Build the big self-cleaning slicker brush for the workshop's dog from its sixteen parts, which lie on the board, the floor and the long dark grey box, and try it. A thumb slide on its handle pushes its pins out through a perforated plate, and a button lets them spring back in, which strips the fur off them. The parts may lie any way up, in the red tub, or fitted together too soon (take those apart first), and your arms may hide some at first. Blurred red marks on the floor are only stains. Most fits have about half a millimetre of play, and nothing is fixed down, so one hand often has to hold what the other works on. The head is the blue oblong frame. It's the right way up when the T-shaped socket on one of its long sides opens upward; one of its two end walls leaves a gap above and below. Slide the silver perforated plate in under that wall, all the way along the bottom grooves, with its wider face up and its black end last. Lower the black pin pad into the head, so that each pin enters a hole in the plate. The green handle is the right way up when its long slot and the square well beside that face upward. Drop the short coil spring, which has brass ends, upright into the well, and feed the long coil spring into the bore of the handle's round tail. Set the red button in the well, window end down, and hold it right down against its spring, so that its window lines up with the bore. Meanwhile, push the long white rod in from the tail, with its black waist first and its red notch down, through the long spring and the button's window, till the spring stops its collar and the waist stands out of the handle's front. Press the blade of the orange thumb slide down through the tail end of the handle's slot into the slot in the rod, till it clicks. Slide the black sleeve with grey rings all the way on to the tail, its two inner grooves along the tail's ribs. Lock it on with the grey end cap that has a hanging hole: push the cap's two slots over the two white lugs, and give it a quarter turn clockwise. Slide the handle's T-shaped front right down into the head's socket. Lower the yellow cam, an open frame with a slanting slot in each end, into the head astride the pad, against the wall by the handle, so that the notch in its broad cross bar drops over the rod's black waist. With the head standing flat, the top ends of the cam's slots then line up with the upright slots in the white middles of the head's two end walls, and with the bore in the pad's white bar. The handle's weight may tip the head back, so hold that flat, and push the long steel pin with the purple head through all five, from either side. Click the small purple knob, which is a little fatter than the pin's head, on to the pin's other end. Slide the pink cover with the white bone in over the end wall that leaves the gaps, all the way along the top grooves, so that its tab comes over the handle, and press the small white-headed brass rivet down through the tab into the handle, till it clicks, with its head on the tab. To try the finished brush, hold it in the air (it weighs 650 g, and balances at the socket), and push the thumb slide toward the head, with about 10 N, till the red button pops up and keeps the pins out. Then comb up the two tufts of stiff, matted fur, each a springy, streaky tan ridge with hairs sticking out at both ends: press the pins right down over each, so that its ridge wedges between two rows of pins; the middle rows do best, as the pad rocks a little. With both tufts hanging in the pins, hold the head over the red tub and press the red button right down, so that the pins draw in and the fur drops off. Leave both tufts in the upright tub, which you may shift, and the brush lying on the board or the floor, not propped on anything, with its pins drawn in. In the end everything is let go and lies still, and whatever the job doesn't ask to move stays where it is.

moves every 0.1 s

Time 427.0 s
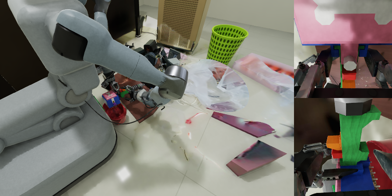C547 R451690436418532548520594471087e521587349 L444689426525594475448535578048e426549507

R493504501
R497502501
R499501500499501500460
R500501499499501500460e502497503
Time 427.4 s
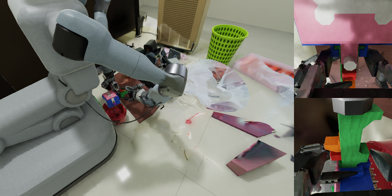C547 R450690436418533547520593470076e521587352 L444689426525594475448535578048e426549507

R499500499500500500460e502497504
R499499500500500500460
R498499500500500500460
R498498500501500501460
